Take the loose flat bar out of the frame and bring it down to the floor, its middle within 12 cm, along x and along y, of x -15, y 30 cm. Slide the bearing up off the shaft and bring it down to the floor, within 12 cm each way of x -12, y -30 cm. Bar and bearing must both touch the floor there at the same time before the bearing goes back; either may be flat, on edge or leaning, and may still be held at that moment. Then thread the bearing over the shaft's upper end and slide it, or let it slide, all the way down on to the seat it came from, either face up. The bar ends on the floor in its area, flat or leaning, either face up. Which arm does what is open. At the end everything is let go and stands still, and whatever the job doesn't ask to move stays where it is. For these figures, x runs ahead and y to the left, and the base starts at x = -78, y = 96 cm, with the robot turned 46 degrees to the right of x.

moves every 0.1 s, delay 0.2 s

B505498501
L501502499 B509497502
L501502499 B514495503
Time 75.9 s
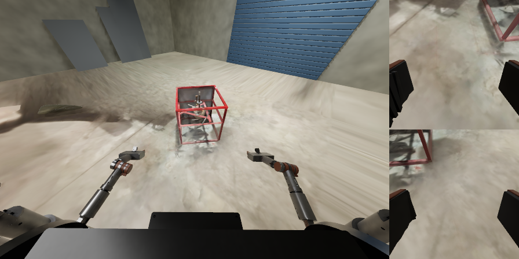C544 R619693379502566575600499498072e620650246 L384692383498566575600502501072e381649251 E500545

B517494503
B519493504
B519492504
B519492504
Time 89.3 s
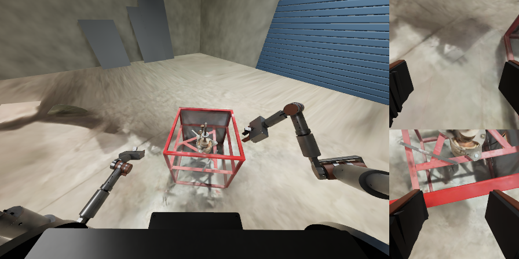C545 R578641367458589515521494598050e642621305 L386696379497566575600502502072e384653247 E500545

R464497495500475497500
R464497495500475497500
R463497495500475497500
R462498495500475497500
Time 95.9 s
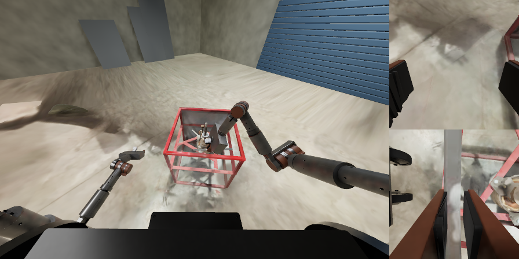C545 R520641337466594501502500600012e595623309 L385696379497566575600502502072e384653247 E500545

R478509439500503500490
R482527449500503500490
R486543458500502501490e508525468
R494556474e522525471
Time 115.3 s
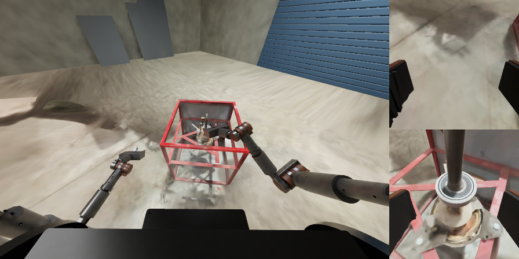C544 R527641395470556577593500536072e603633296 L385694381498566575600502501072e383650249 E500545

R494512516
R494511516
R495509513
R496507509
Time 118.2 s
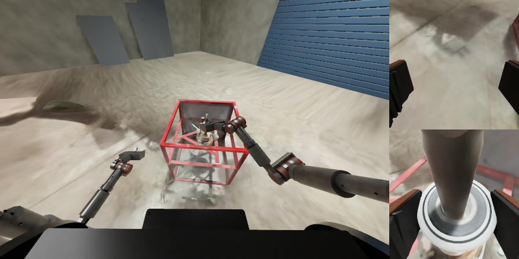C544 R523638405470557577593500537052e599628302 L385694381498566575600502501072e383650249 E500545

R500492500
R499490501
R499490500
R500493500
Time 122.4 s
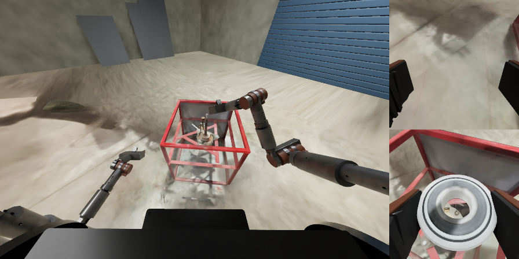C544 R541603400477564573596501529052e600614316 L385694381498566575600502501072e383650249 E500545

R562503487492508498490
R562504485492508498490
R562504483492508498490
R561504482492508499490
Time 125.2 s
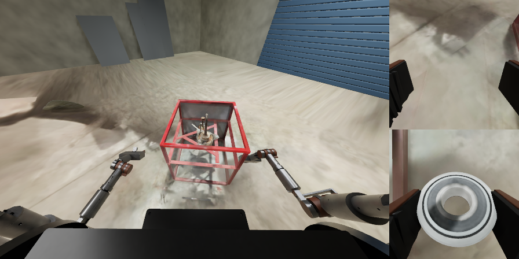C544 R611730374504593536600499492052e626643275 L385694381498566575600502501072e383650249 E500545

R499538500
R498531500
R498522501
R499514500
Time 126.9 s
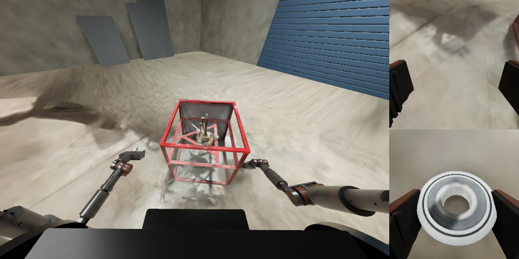C544 R611752373504594535600499492052e617641283 L385694381498566575600502501072e383650249 E500545

R500502500
R500502500
R500502501
R500500500
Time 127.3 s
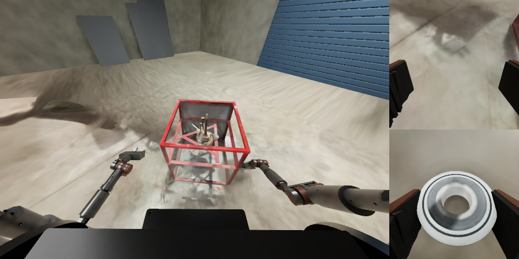C544 R611753374504594535600499492052e617641284 L385694381498566575600502501072e383650249 E500545

R500500500
hold
hold
hold
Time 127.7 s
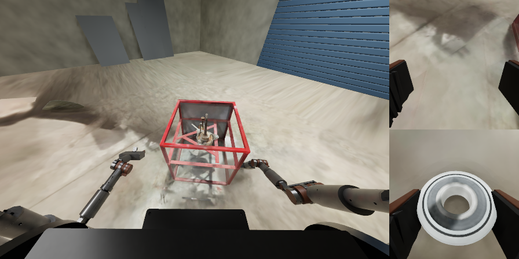C544 R611753374503594535600499492052e617641284 L385694381498566575600502501072e383650249 E500545

hold
R501489500
R501479499
R502465499
R503454498
R504444499
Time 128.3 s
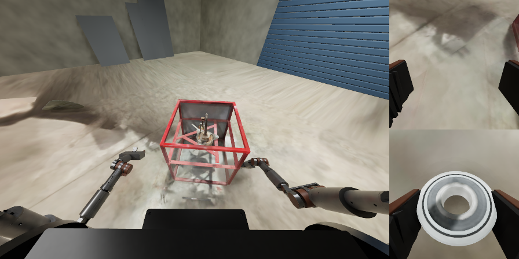C544 R609745373502594534600500492052e620642279 L385694381498566575600502501072e383650249 E500545

R503439498
R503436500
R504436500
R504435502502500500490
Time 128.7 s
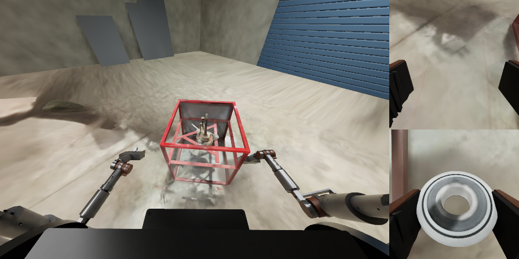C544 R610722372503594534600500492052e627643273 L385694381498566575600502501072e383650249 E500545

R503435503e511496505
R503435504503499500490e508494509
R503434505504499500490
R504434504503499499490
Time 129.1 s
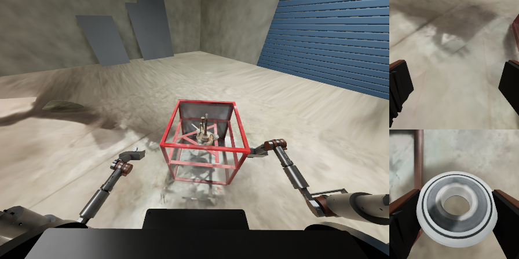C544 R611692372503593536600500492052e634641275 L385694381498566575600502501072e383650249 E500545

R503434505503499500490
R502434506504499500490
R503433506504500500490
R503433506503500500490
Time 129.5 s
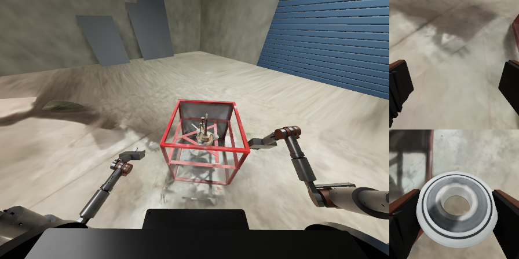C544 R612668373502592538600500494052e638636283 L385694381498566575600502501072e383650249 E500545

R503433506504499500490
R501432507504499500490
R500432507504499500490
R488435511506498500490
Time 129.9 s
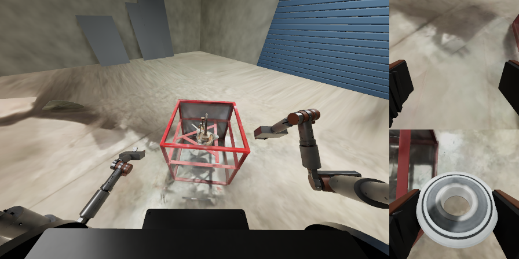C544 R614640374502591542600500495052e640627296 L385694381498566575600502501072e383650249 E500545

R478439514507497500490
R461452517508494501490
R449463521510493501490e478479524
R441477521510492501490e476487517
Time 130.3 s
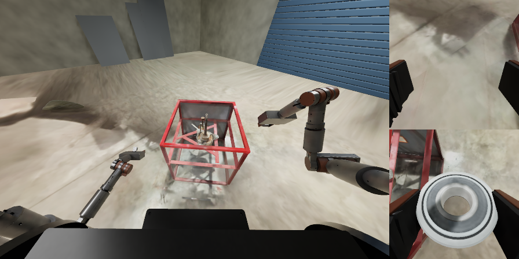C544 R608614378501587549600499499052e637615311 L385694381498566575600502501072e383650249 E500545

R439485521509492501490
R437492519509492501490
R436493518510491501490
R436497516510491502490
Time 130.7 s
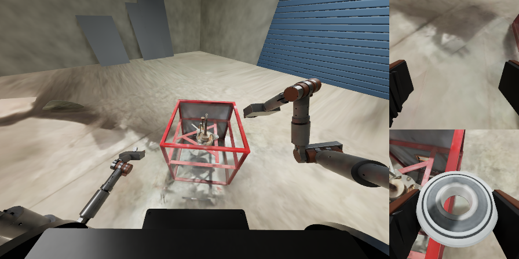C544 R583605388494579561600500510052e625610317 L385694381498566575600502501072e383650249 E500545

R435498516510490502490
R437501514510490502490
R440503512510491503490
R448503510508492503490
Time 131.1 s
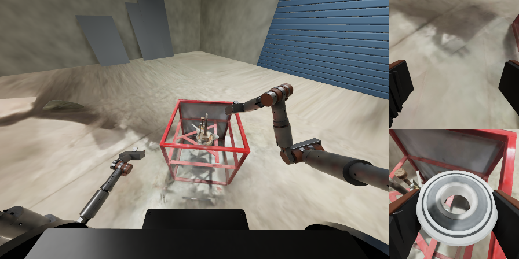C544 R553603397481566573597500525052e611613317 L385694381498566575600502501072e383650249 E500545

R455504508507493502490
R465506506505495501490
R473508505503497501490
R478511505
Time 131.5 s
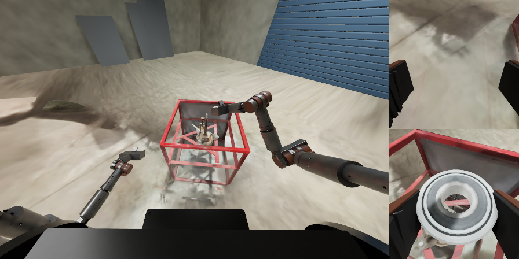C544 R534605401472557577594499535052e602616315 L385694381498566575600502501072e383650249 E500545

R480513505
R484511504
R488509503
R494505501
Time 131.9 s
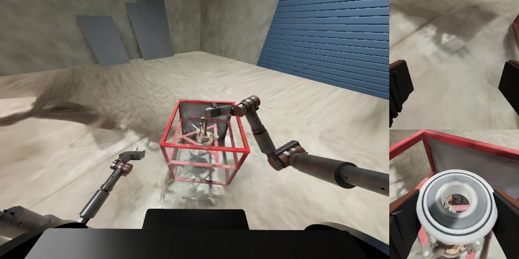C544 R526609403471556577593499536052e598617313 L385694381498566575600502501072e383650249 E500545

R498501500
hold
hold
hold
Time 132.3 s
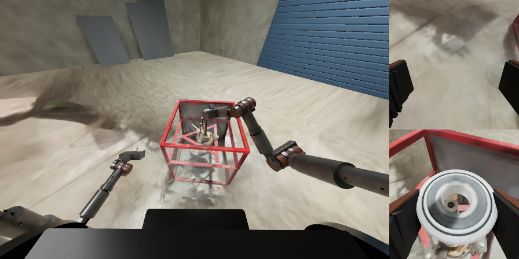C544 R524611403470556577593499536052e596617313 L385694381498566575600502501072e383650249 E500545

R500501501
R499502501
R498502501
R499502501
R499502501
R499502501
R499502501
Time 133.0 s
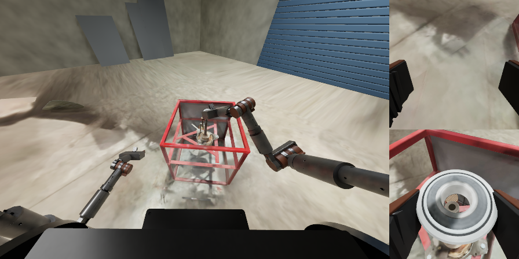C544 R523611404470556577593499536052e596617312 L385694381498566575600502501072e383650249 E500545

R499502501
R499502500
R499502500
R499502500
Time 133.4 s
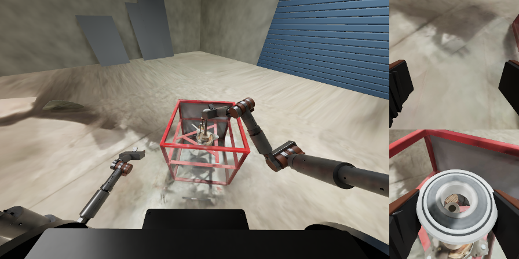C544 R523612404470556577593499536052e596618312 L385694381498566575600502501072e383650249 E500545

R500502501
R500503501
R500503500
R500503500
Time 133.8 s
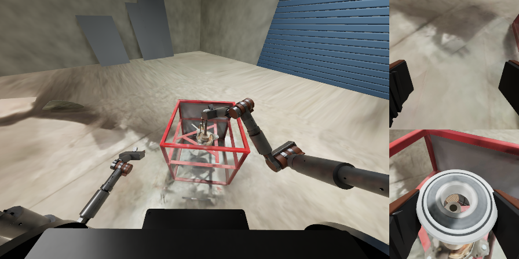C544 R523613404470556577593500536052e596618312 L385694381498566575600502501072e383650249 E500545

R500503500
R500502500
R500502500
R500503500
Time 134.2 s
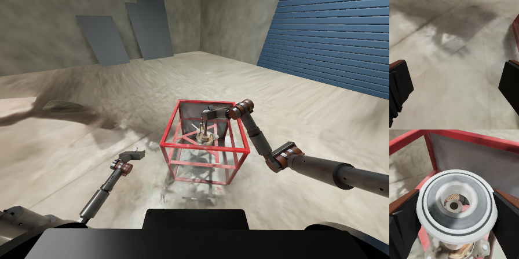C544 R523614404470556577593500536052e596618312 L385694381498566575600502501072e383650249 E500545

R500503500
R501503500
R501502501
R500502501
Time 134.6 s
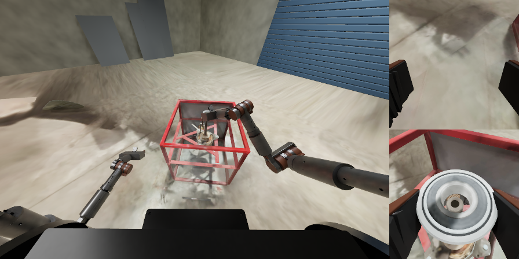C544 R523614404470556577593500536052e596619311 L385694381498566575600502501072e383650249 E500545

R500503500
R500503500
hold
hold
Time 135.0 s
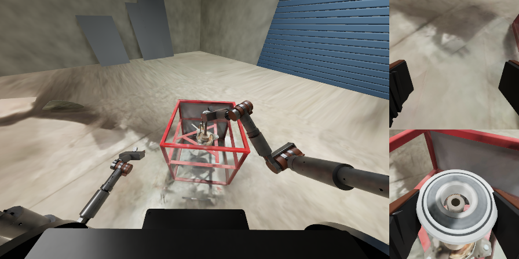C544 R522615404470556577593500536052e596619311 L385694381498566575600502501072e383650249 E500545

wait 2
R500507500
R500513499
R501521499
R501525499
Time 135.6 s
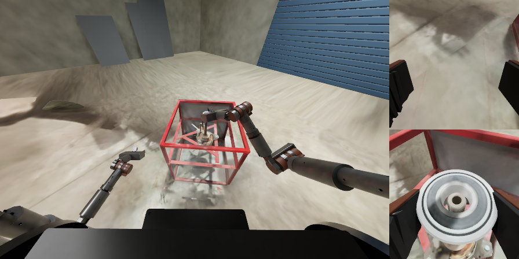C544 R522618404470556577593500536052e596621309 L385694381498566575600502501072e383650249 E500545

R500527499
R500526499
R501526499
R501527499
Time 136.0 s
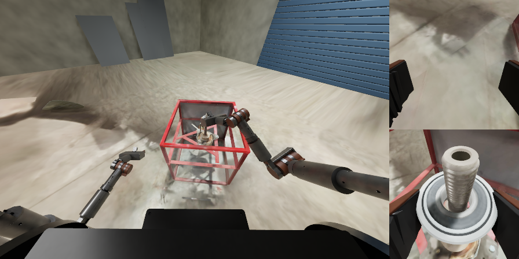C544 R522628404470556578593500536052e598625306 L385694381498566575600502501072e383650249 E500545

R500526499
R500526499
R501523499
R501519499
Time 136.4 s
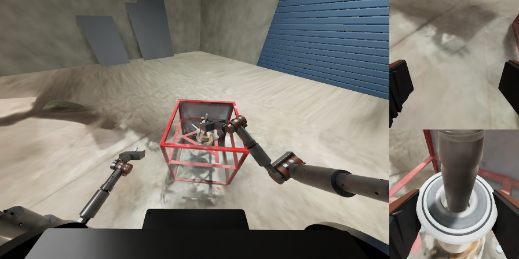C544 R522638404470556578593500536052e599628302 L385694381498566575600502501072e383650249 E500545

R500516499
R500514500
R500511500
R500509500
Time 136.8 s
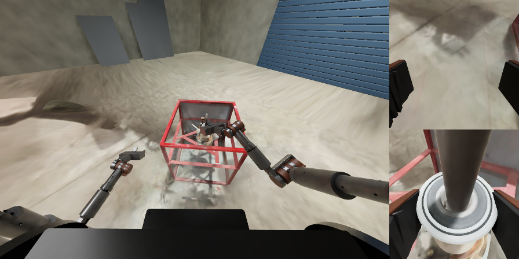C544 R522645404470556577593500536052e600630299 L385694381498566575600502501072e383650249 E500545

R500505500
Re497503496
Re497502497
hold
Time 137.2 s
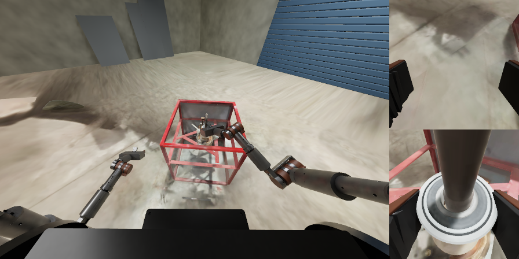C544 R523648404470556577593499536052e600631298 L385694381498566575600502501072e383650249 E500545

hold
hold
R500501500500499500521
R500500500500499500521
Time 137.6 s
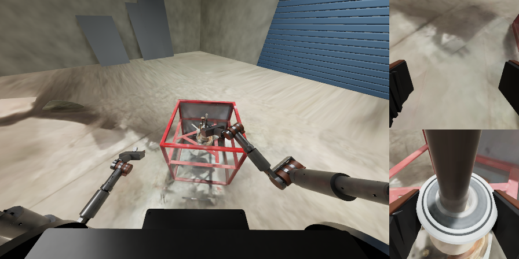C544 R523648404470556577593499536052e600631298 L385694381498566575600502501072e383650249 E500545

R500500500500500500514
hold
hold
hold
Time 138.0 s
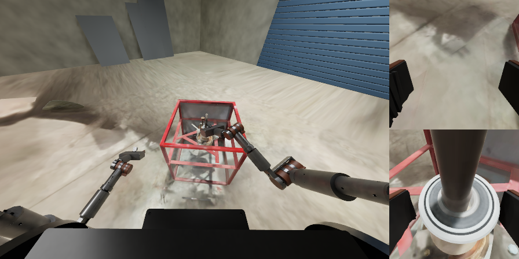C544 R523648404470556577593500537072e601632298 L385694381498566575600502501072e383650249 E500545

R504494492
R507488484
R509482476
R511477471
R510476475
R508477480
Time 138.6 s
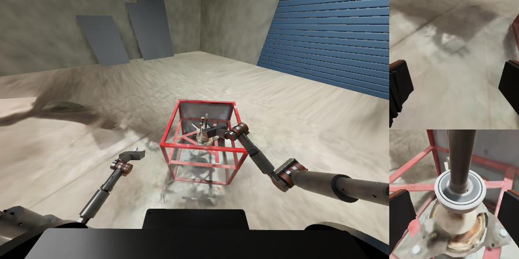C544 R525642395470556577593500537072e603633296 L385694381498566575600502501072e383650249 E500545

R506482486
R504487491
R502493496
R500498499
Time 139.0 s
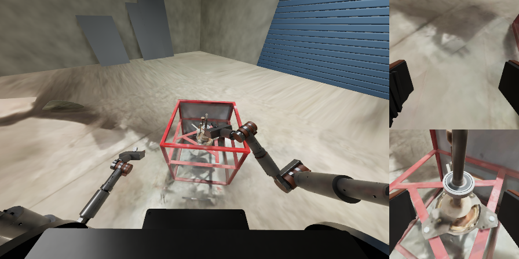C544 R528633387470556577593500537072e605634295 L385694381498566575600502501072e383650249 E500545

hold
hold
hold
hold
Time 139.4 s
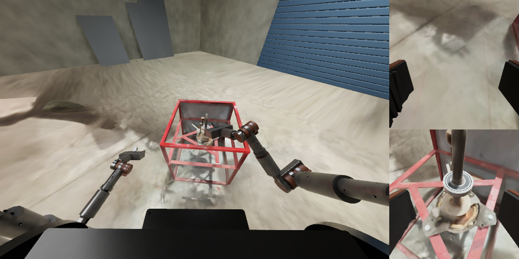C544 R529633387470556577593500537072e606634295 L385694381498566575600502501072e383650249 E500545

hold
hold
hold
hold
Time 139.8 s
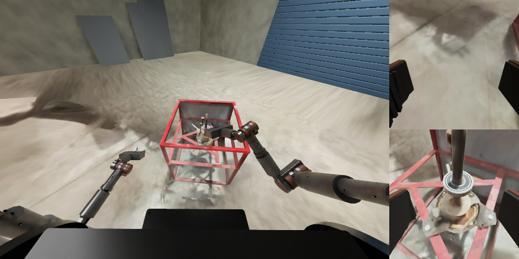C544 R529633387470556577593500537072e606634295 L385694381498566575600502501072e383650249 E500545

hold
hold
hold
hold
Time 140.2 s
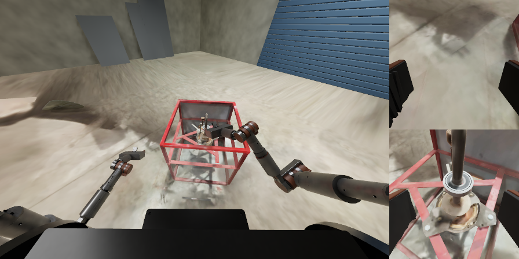C544 R529633387470556577593500537072e606634295 L385694381498566575600502501072e383650249 E500545

done
